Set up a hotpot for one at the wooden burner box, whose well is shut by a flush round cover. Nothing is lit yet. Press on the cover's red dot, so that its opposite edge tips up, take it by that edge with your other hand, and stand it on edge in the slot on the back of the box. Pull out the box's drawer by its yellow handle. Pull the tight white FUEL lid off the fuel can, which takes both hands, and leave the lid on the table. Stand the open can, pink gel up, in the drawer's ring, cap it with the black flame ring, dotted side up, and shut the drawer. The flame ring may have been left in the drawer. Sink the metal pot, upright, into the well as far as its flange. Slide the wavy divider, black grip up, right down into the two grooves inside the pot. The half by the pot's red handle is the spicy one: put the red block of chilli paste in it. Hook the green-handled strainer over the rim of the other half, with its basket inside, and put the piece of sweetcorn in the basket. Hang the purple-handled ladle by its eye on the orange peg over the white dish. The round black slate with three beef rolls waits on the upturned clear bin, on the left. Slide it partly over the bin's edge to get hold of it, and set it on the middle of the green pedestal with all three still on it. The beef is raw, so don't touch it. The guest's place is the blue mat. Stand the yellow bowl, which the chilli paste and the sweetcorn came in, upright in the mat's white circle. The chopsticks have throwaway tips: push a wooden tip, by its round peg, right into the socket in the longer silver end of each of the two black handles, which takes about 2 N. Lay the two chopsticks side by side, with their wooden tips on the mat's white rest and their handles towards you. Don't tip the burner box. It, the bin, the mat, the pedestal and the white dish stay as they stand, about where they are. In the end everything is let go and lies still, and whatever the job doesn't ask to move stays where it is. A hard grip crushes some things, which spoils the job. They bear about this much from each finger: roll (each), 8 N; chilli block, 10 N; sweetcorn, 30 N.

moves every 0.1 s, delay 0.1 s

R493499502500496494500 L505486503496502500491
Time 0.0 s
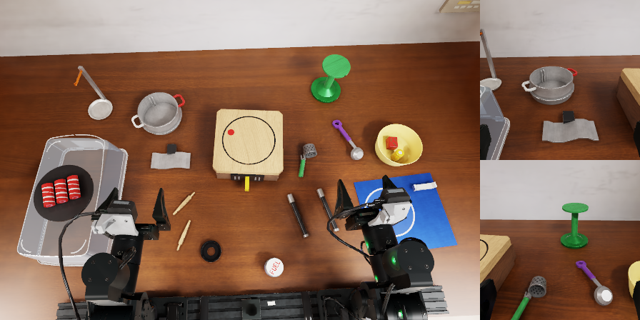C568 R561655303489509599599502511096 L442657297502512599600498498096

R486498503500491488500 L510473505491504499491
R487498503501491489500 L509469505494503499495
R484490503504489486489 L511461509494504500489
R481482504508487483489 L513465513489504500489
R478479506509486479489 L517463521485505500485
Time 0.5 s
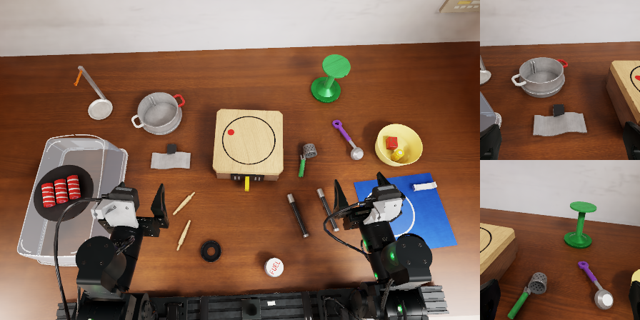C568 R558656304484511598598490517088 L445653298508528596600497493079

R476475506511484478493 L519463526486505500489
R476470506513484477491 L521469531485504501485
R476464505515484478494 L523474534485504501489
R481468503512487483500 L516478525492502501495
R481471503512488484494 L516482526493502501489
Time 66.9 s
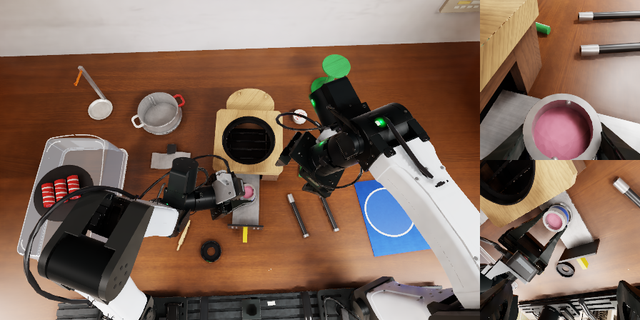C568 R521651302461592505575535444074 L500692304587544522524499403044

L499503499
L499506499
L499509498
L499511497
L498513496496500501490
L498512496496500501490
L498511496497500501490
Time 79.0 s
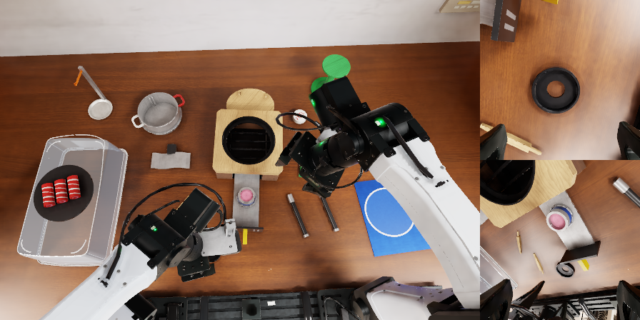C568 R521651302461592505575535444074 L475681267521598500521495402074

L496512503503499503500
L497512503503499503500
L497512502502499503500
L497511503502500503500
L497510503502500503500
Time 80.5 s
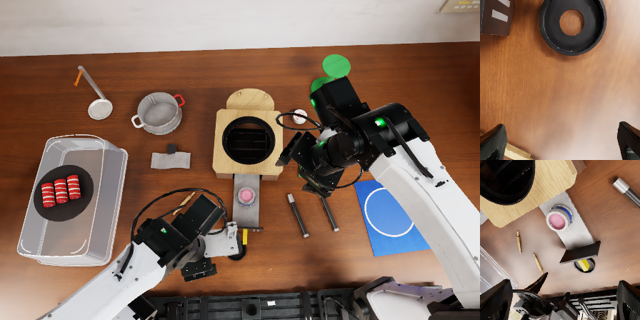C568 R521651302461592505575535444074 L475687268517599502522498403074

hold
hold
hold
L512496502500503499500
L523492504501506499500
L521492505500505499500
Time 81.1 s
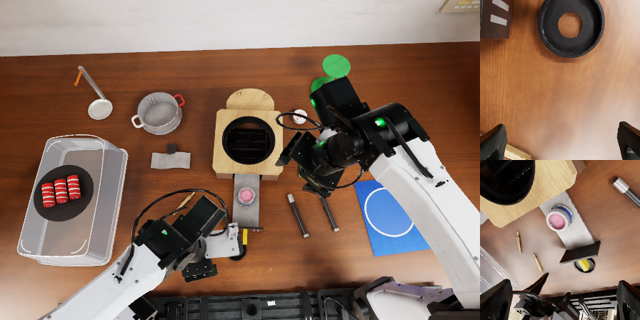C568 R521651302461592505575535444074 L476687267517599502520499402074

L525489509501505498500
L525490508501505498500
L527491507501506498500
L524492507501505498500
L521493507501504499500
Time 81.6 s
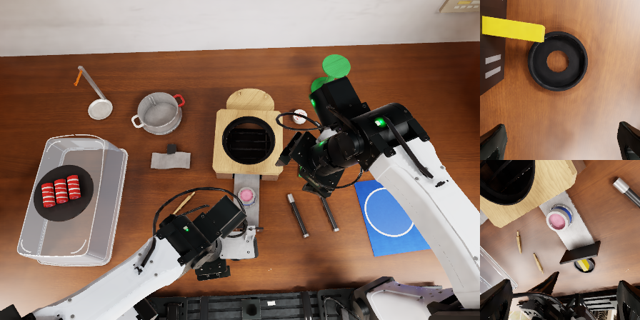C568 R521651302461592505575535444074 L484686267517599500511499401074

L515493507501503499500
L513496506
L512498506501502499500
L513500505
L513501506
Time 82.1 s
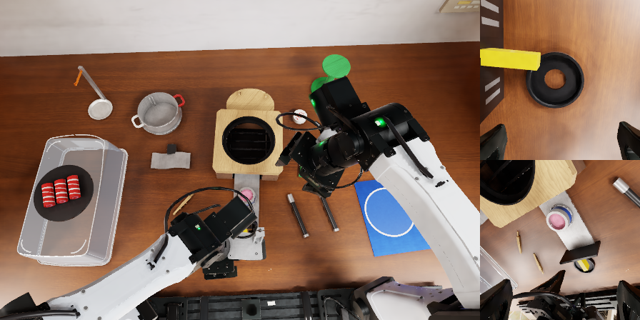C568 R521651302461592505575535444074 L487686267516599500507498400074

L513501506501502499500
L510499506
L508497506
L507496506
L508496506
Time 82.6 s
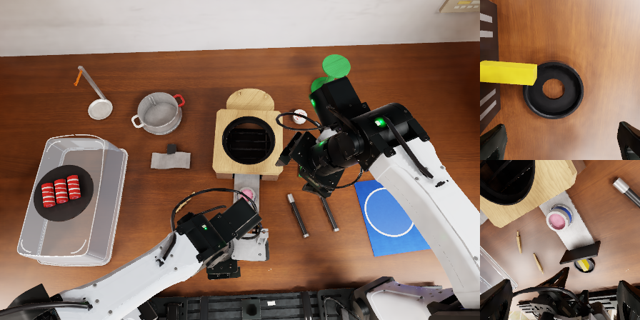C568 R521651302461592505575535444074 L489688267516599499506498400074

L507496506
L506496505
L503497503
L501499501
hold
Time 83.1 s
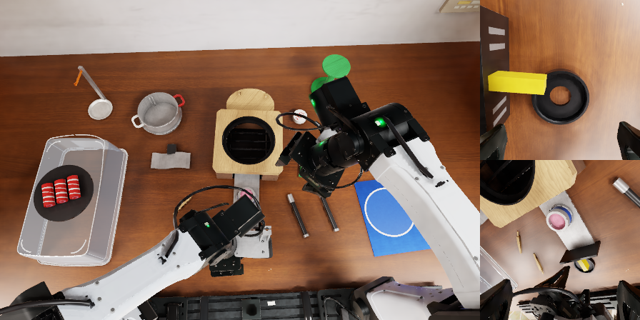C568 R521651302461592505575535444074 L491687269517598500505499400074

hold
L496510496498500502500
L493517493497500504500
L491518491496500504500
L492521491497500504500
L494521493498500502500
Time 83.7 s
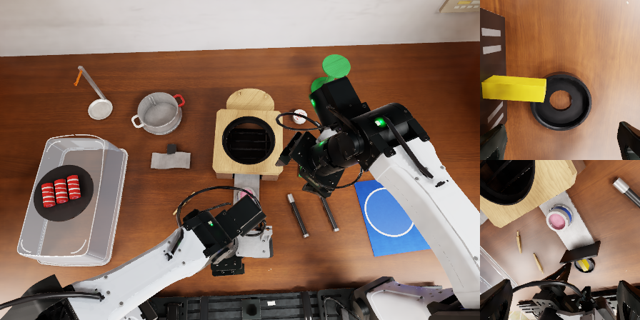C568 R521651302461592505575535444074 L491689269516599499505498400074

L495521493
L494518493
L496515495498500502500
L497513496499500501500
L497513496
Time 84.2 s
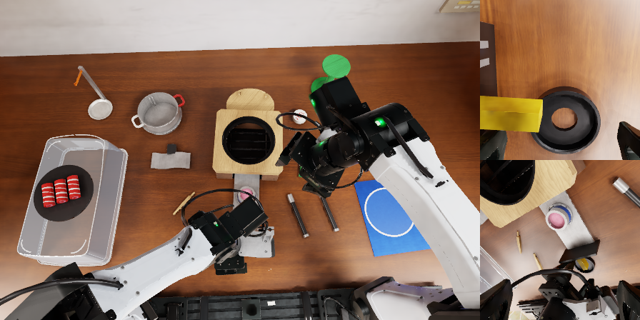C568 R521651302461592505575535444074 L493694270517598500505499400074

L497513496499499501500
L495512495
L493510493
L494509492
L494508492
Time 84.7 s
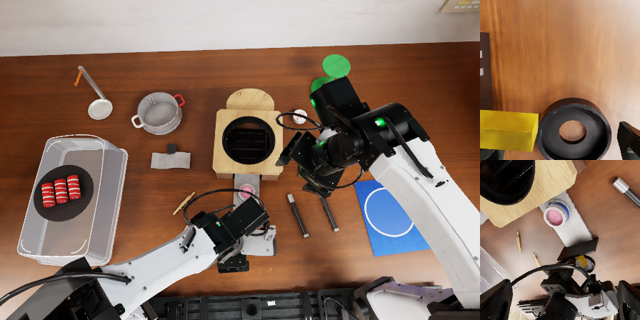C568 R521651302461592505575535444074 L494696271518598502505501400074

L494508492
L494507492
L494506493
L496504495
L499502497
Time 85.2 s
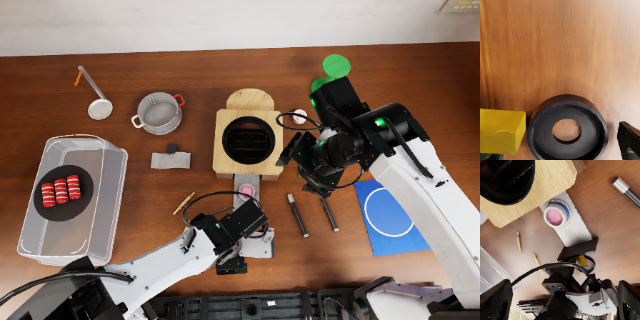C568 R521651302461592505575535444074 L493698270517599501505500400074

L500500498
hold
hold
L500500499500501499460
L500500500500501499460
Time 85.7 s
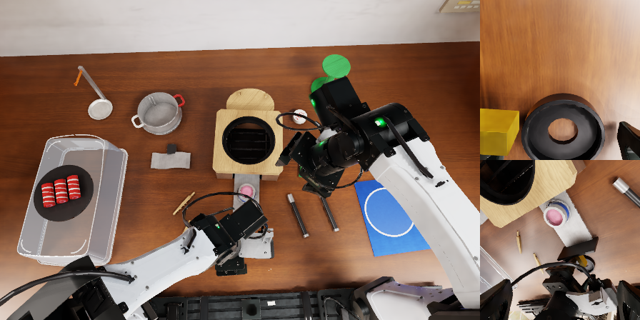C568 R521651302461592505575535444074 L493698269517599500505499400064

L500499500500501500460
L500499500500500500460
L500499500500500500460
L500499500500500500460
hold
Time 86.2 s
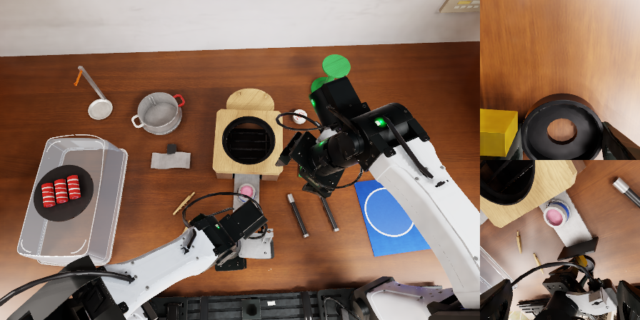C568 R521651302461592505575535444074 L493698269517599500505499400051

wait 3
R495487497501497507500 L496489501502500498490
R489474495501495515500 L492478501503499496490
R485467494501494519500 L494465504504499493490
R481462492502493522500 L496459508505500492490
R481464491501492521500 L499460511505500493490
R480461488500491523500 L499456511502497490490
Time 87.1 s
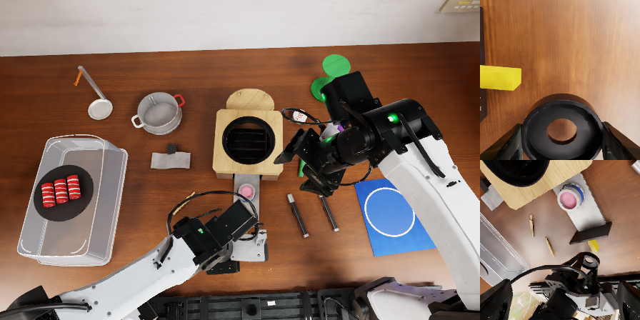C568 R519645301449586501571543445074 L489689267521598501506500400051

R479457487500491525500 L496453510498494487490
R478454486500490528500 L497457508496492483490
R477451485500490529500 L502463506495491480490
R477449484501490530500 L506465507495491478490
R477448483501490530500 L508465508496491477490
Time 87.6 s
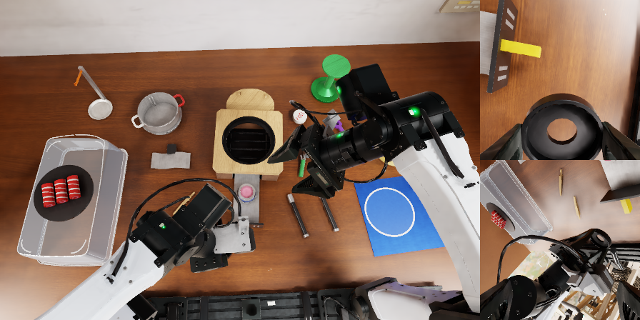C568 R513633296429570492562558447074 L485676268535594498517492402051

R477448481500490530500 L510464509496491476490
R478447480499490531500 L510463508496491476490
R480447481499491530500 L510462508496491476490
R482447482500491530500 L509461507495490476490
R487458486501493523500 L509461507495489476490
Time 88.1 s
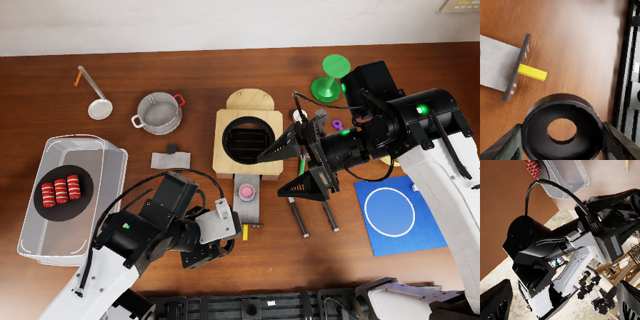C568 R506619291412544482547572448074 L486666271559581499527479406051

R492469489502495516500 L509461507494489476490
R496477492503497511500 L508462507494489476490
R497481493503498508500 L507464506493489476490
R497483494504498507500 L506465504492489477490
R498484494504498506500 L505469502490489477490
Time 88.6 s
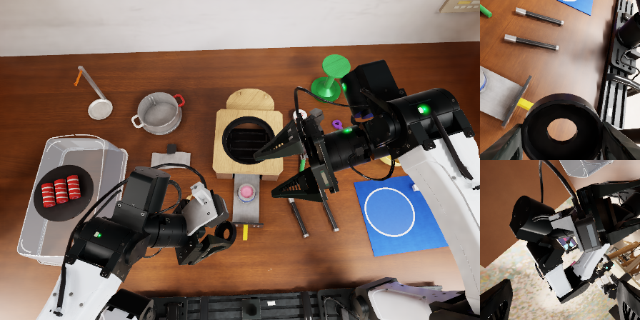C568 R504614289408533479539576447074 L488653273579561506533466412051

R498487495503498505500 L504472501488488478490
R498492497503499503500 L503474500486488478490
R499497498 L503476500484488479490
L503479501483488480490
R499502499 L502481503483488481490
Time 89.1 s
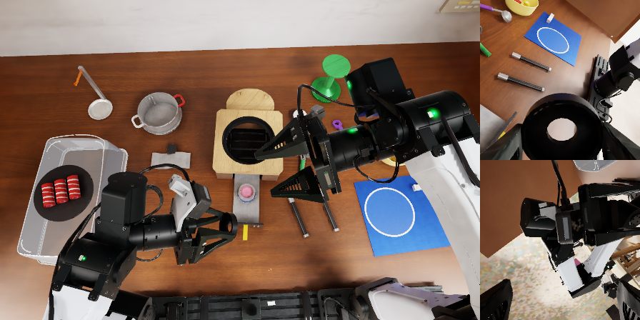C568 R504610288407529479535580451074 L490644275590540514534452419051

R499503500 L501482505483487482490
R500503500 L500483506483487482490
R500502501 L500484508482487483490
R500503501 L500484509482487482490
R500502501 L501482512483486482490
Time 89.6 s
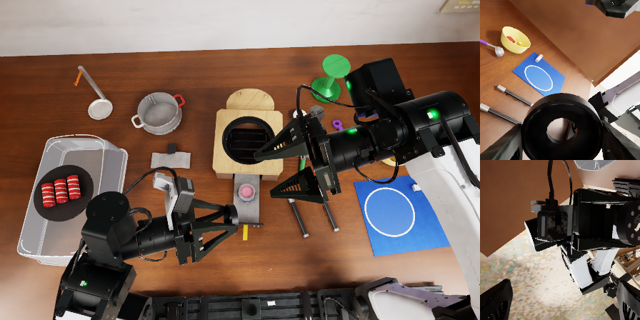C568 R504610288407529479536580451074 L491633277595515526530437428051

R500502501 L500481514484485481490
R500502500 L500477517486484480490
R500502500 L499476519487483480490
R500502501 L498478520487483481490
R500502500 L497485519489485485490
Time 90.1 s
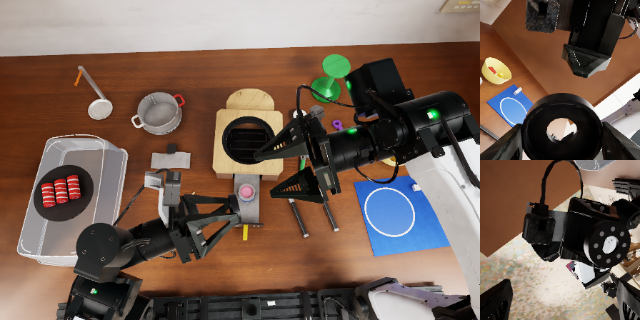C568 R504610288407529479536580451074 L494623279593494536519425437051

R500502500 L495486517492486487490
R500502500 L494486515495488489490
R500502500 L494486512497489490490
R500502500 L495487511498490491490
R500502500 L495489509499491492490
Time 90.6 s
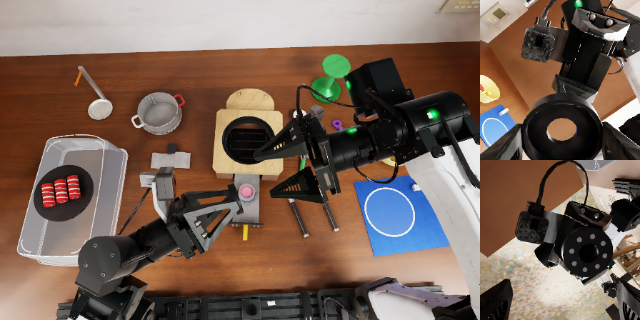C568 R504610288407529479536580451074 L494618281588484545514419444051

R501502500 L494489509500492493490
L495490509499492493490
L495490508500493494490
L496494508499494495490
L495496508499494497490
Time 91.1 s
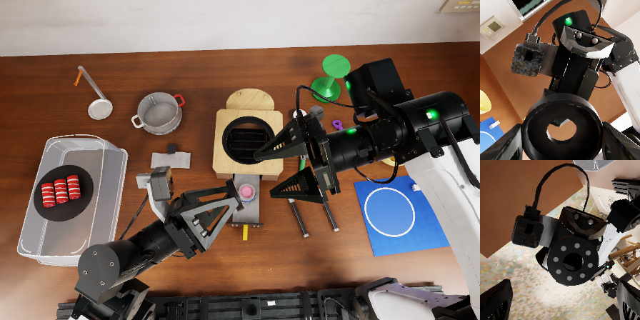C568 R504610288407529479536579451074 L494613282584477549510418444051

L496499507499495498490
L497499506499495498490
L497499506499496499490
L497499506499496499490
L497499505499497499490
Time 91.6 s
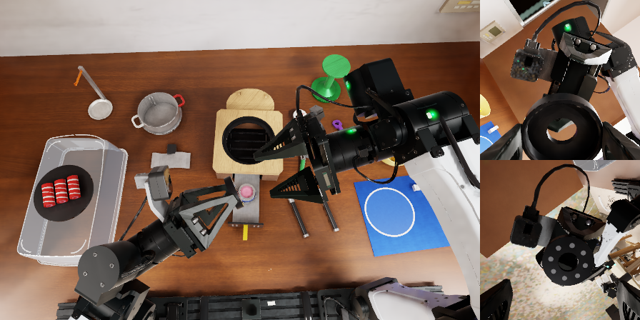C568 R504610288407529479536579451074 L493613283583476551510417444051

L498500504
L499500502
hold
hold
hold
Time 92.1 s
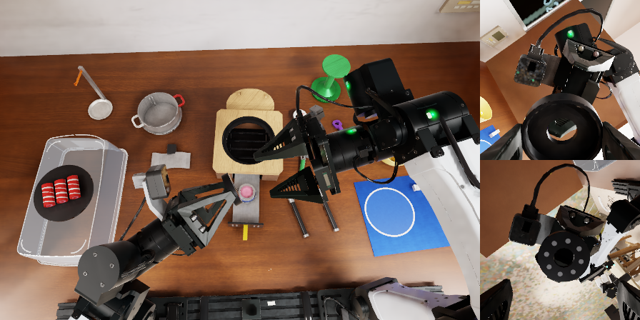C568 R504610288407529479536580452074 L493613284581476553511417445051

hold
R493508493494499497500
R488514487491499495500
R488512487491499494500
R487505490494500496500
R485501495499501499500
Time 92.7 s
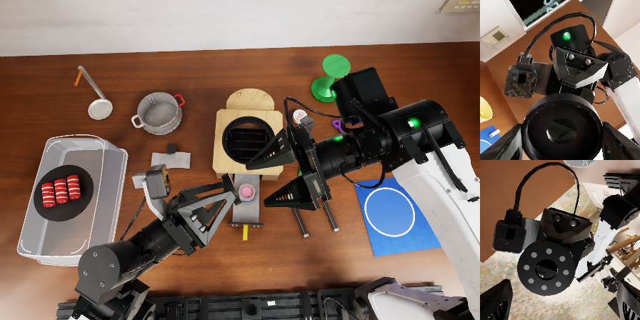C568 R501614285408531475540575447074 L493613284581476553511417445051

R484502495500501499500
R490500495497502498500
R492498496497502499500
R491496498499501501500
R490495497500500501500
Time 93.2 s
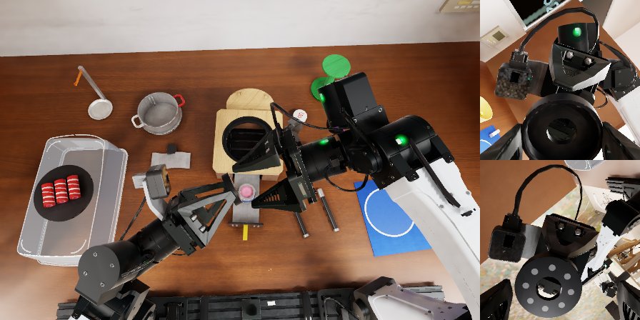C568 R496616285408532477539577449074 L493613284581476553511417446051

R491494496500500501500
R491494496501500502500
R491494496502500502500
R493495496
R496495497
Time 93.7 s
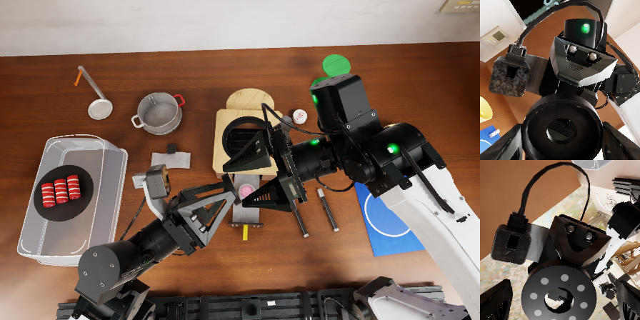C568 R492615285407530477537579452074 L493613284581476553511417446051

R498496498
R498496498
R498496498
R498496498
R499496498
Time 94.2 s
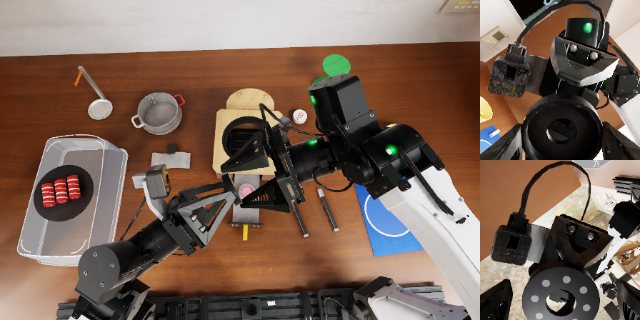C568 R491615285407530477538579451074 L493613284581476553511417446051

R500497498
R500498499
hold
hold
hold
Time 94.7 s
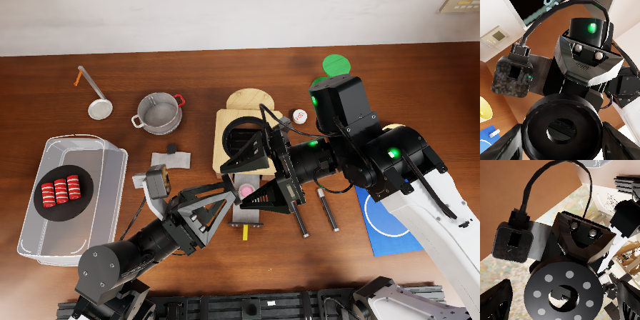C568 R491614284407530477537579451074 L493613284581476553511417446051

R500500500500500500460
R500500500500500500460
R500500500500500500460
R500500500500500500460
R500500500500500500460
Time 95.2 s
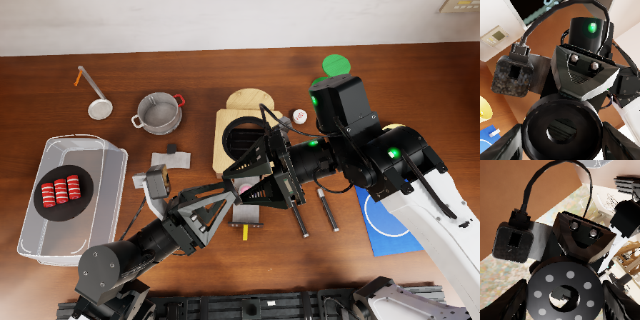C568 R491614284407530477537579451052 L493613284581476553511417446051

R500500500500500500460
hold
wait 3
L500500500501500500520
L500500500501500500520
L500500500500500500517
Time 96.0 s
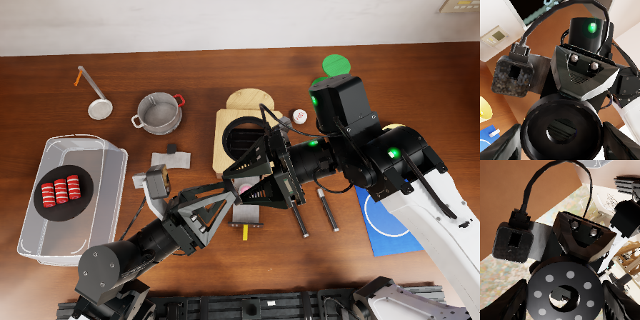C568 R491614284407530477537579451052 L493613284581476553511417445061

hold
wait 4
L490504494
L480508487
L473509481
L472506477
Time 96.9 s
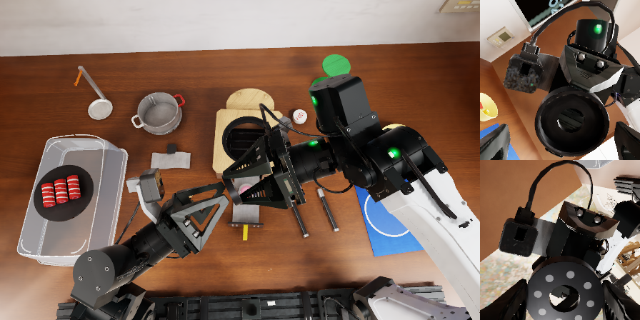C568 R491614284407530477537579451052 L488615283580476555513417446070

R498508508507499496490 L485505482500504500500
R497516517513498492490 L497505487499506501500
R498527519515497486490 L503504492499506501500
R501535519516497482490 L501503496499503501500
R504539515517496480490 L501502497
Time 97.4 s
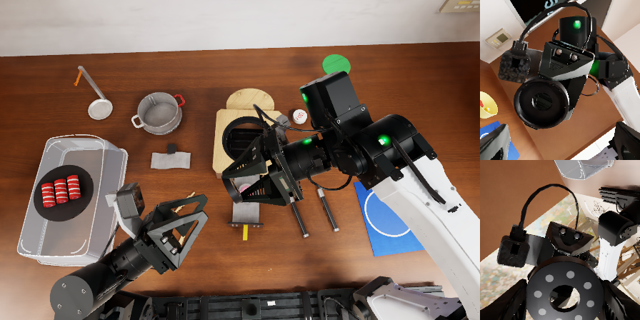C568 R491620286411540477546576455052 L483615278581475554511417445070

R506540516517495479490 L500501498
R506541517517495479490
R506542518517495479490
R507541517517495478490
R509541516516495477490
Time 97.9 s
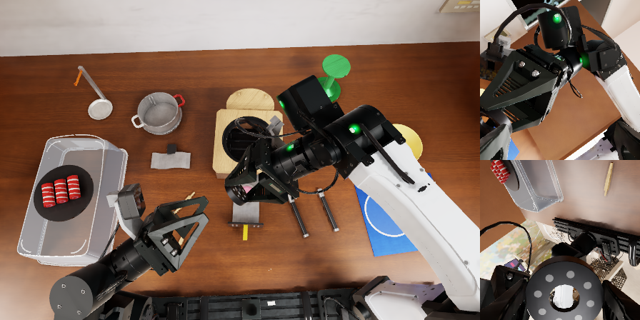C568 R493635289426565480567567470052 L483616277581476553511417445070

R510542517515495476490
R511542517514496476490
R512543517514496475490
R512543517514496475490
R512545518514495475490
